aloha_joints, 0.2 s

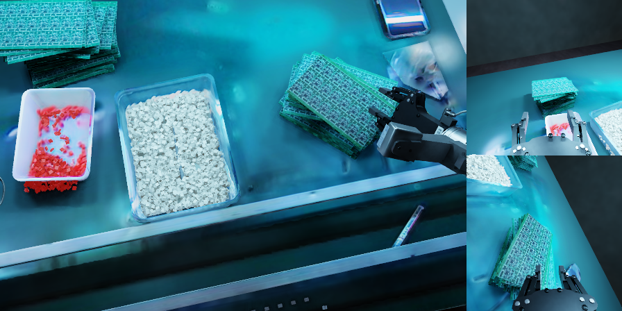R joints -11 65 1 -107 6 8 25, 505 -322 181, 80 36 -48, 60 -44 67, 31. L joints -9 27 -15 -108 -17 44 -26, 572 346 286, 94 -24 -24, -25 -97 -3, 70. Camera 162 5 982, 34 -7 -94, -19 -98 0
[-0.156, 0.472, -0.260, -1.892, -0.296, 0.772, -0.450, 1.00, -0.195, 1.142, 0.009, -1.873, 0.107, 0.133, 0.431, 0.44]

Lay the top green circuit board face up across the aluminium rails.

[-0.156, 0.472, -0.260, -1.892, -0.296, 0.772, -0.450, 1.00, -0.397, 1.176, 0.094, -2.024, -0.032, 0.189, 0.313, 0.42]
